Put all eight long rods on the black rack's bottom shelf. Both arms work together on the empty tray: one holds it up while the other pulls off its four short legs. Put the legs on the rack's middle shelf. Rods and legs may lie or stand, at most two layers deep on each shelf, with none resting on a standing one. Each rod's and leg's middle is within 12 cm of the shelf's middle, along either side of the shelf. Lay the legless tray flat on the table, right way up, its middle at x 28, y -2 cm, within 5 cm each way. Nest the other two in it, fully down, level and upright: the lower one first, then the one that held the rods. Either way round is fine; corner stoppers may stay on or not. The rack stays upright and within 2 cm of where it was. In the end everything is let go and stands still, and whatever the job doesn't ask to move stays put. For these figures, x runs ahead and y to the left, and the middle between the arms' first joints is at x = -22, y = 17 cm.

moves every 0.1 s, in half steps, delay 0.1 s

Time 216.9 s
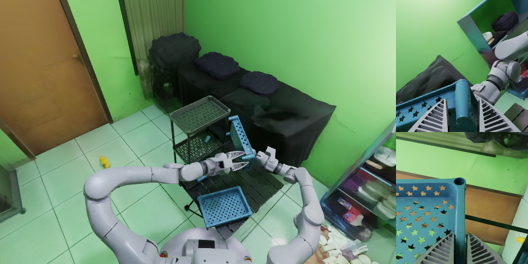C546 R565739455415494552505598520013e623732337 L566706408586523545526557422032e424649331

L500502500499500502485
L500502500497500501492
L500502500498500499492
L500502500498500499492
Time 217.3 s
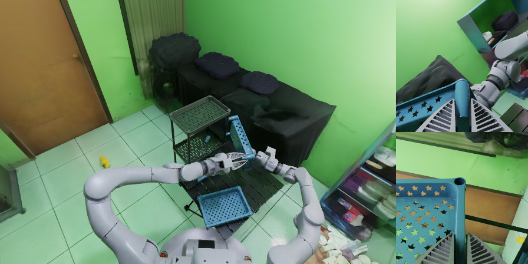C546 R565739455415494552505598520013e623732337 L566706408586523545526557422017e424649331

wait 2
L493504497
L484504496
L484504496
L484502496
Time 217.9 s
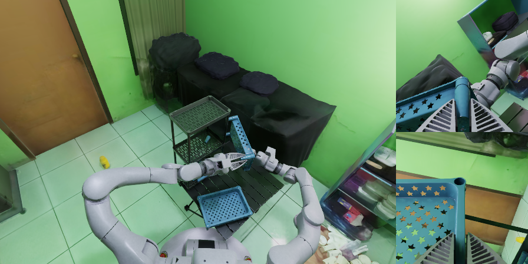C546 R565739455415494552505598520013e623732337 L564706408586523545526556422017e422650330

L484502496
L485500494
L487500495
L489500496
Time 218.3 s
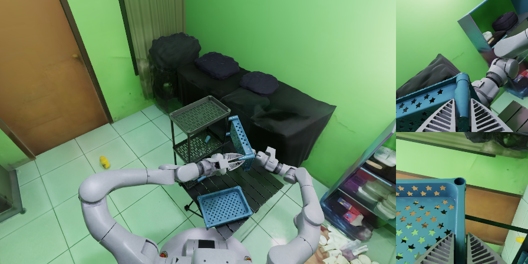C546 R565739455415494552505598520013e623732337 L561706407586523545526556422017e420651329

L489502496
L490502494
L491502494
L491500496
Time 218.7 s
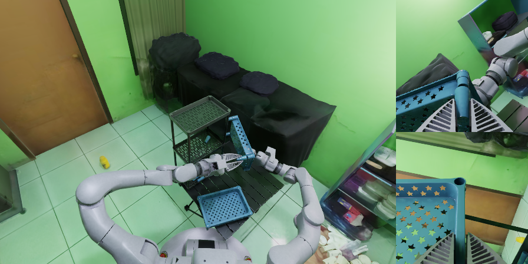C546 R565739455415494552505598520013e623732337 L559706407586523545526556422017e418652327

L493502497e486510497
L493490495e484508492
L491484494
L494488498
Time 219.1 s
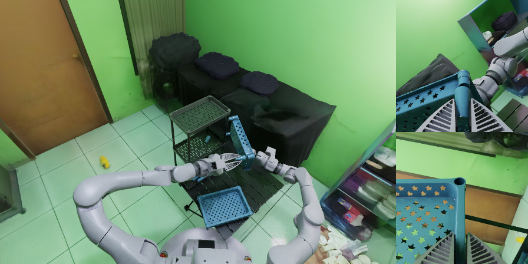C546 R565739455415494552505598520013e623732337 L557705406586523545526557422017e416653326

L498492499
hold
hold
hold
hold
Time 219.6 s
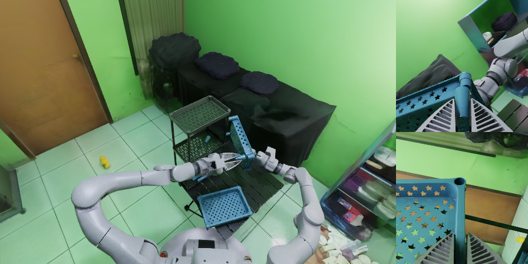C546 R565739455415494552505598520013e623732337 L557704406586523545525557422017e415653325

hold
hold
hold
L488504502499490504490
L477508504494480509490
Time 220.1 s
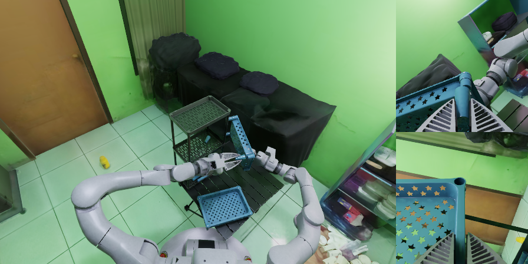C546 R565739455415494552505598520013e623732337 L556705407585525547527556422017e415651324

L474508501496478511490
L474508501498478510490
L472508500496478509490
L472510500496478511490
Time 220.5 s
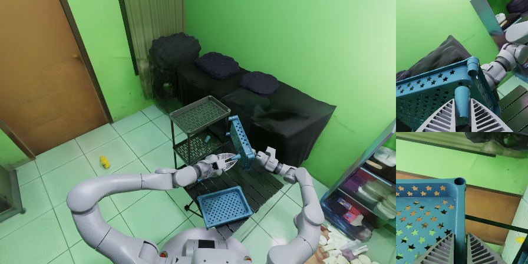C546 R565739455415494552505598520013e623732337 L550706408574532559537554425017e417647319

L474508501496478511490e514478486
L474510501496478509490e517480490
L471520503494478510490
L473514502496480511490
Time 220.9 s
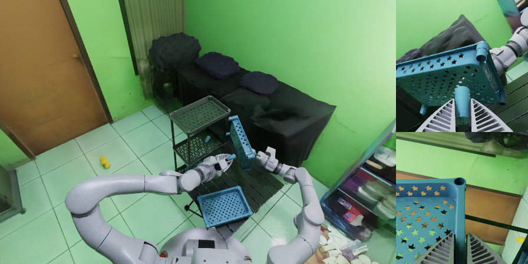C546 R565739455415494552505598520013e623732337 L544709408561539569546553429017e421641315

L473506504498480510490
L472506506496480509490
L472506506496480509490e526482495
L471506508498482510490e524486499
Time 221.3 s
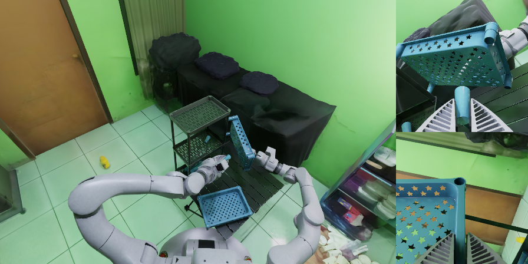C546 R565739455415494552505598520013e623732337 L539709409548545575552554434017e427636313

L469516507496482509490
L471512508495482507490
L474506507497482507490
L471504508497484507490
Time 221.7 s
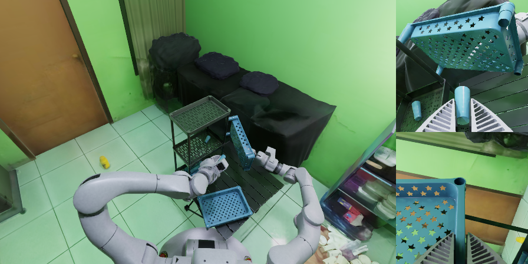C546 R565739455415494552505598520013e623732337 L533712410536550579558554439017e432633312

L471506508497484507490
L470506510497484507490
L473506509499484508490
L471506508499484508490
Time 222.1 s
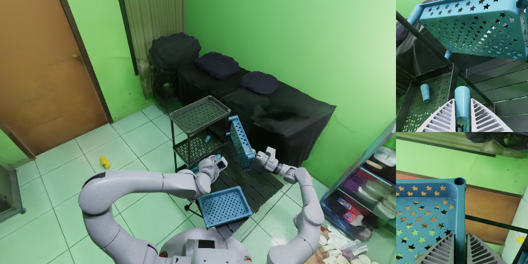C546 R565739455415494552505598520013e623732337 L527714411526553581562555444017e437630310

L471506508497486507490e541480477
L470506510498486506490e541478473
L475500509500486506490
L476502508498488506490
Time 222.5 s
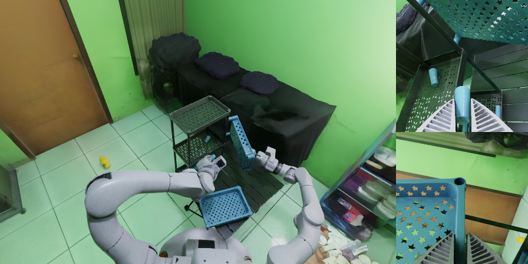C546 R565739455415494552505598520013e623732337 L522715412515556581565556449017e444626307

L472506511498488506490
L471508514498486506490e547486478
L470508516497486507490e555484474
L479498515500488506490
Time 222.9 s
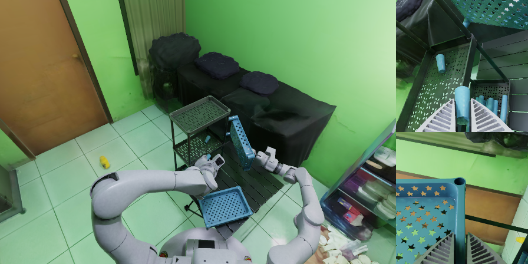C546 R565739455415494552505598520013e623732337 L516717414505559580567557453017e450625305

L480504518500490504490
L479506522500492504490
L482508525499494504490e536498497
L485508528499494504490e538498496
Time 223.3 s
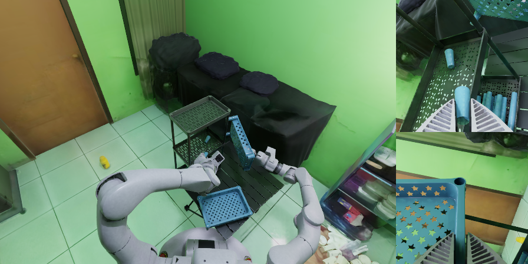C546 R565739455415494552505598520013e623732337 L512718418499560580569559457017e456624305

L496500531
L499504530
L498506532
L498506533
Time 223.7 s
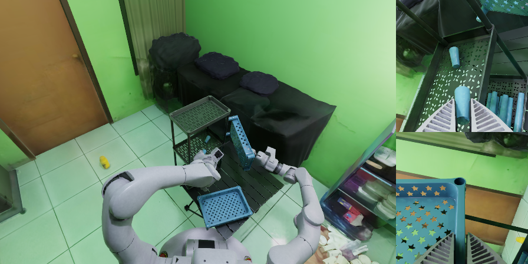C546 R565739455415494552505598520013e623732337 L511719424497560580569559459017e461624306

L496506533
L496506533
L498506533
L496506531
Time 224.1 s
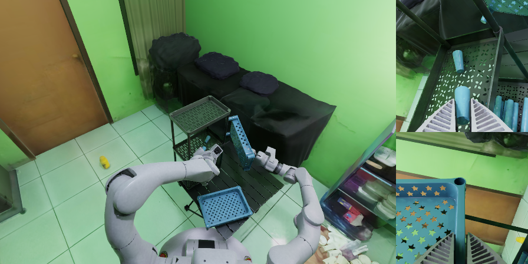C546 R565739455415494552505598520013e623732337 L511719430497560580569559459017e462625310

L496506531
L496504531
L498506533
L498506533
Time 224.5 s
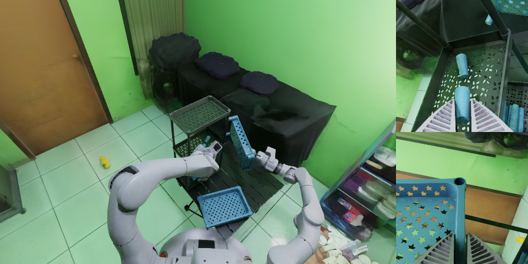C546 R565739455415494552505598520013e623732337 L510720436497560580569559459017e463627314

L496506533
L496506533
L498506533
L496506531
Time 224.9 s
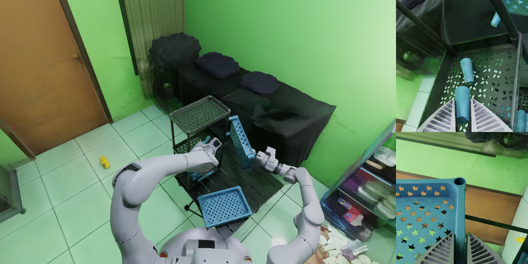C546 R565739455415494552505598520013e623732337 L510721442497560580570559459017e464628318

L497506529e496514526
L496508526e495514528
L494508526
L495506524
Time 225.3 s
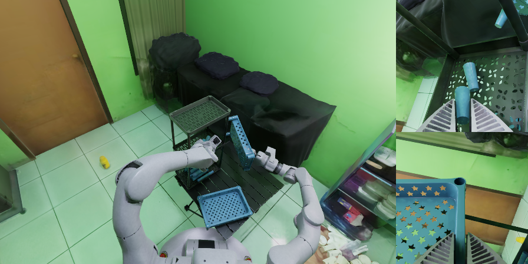C546 R565739455415494552505598520013e623732337 L510722446497560580569559459017e464630322

L496510520
L498512516
L499512514
L499510514
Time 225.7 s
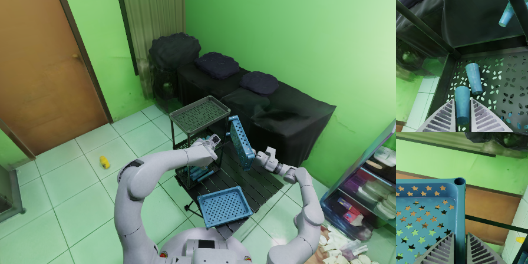C546 R565739455415494552505598520013e623732337 L509723449496560580569559459017e465632324

L499508513
L501506513
L501506513
L501504509502500501518
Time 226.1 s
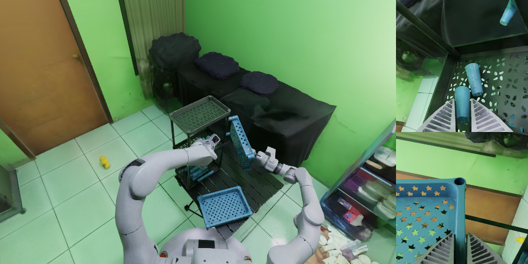C546 R565739455415494552505598520013e623732337 L509725451496560580569559459017e465633326

L500502506502500501518
L499498504502502501515
L499498504
L499498504
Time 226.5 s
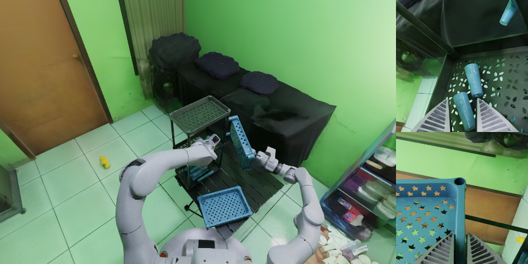C546 R565739455415494552505598520013e623732337 L509725451497560580569559458034e465633326

L500498506
L500498506
L499498504
L499498504
L499486504
L499474504
L498470506
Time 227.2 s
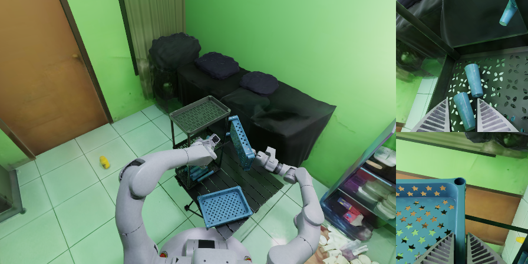C546 R565739455415494552505598520013e623732337 L509724451497560580569559458034e465633326

L500482504e492502503
L499492504e493504508
L494500504
L496498505
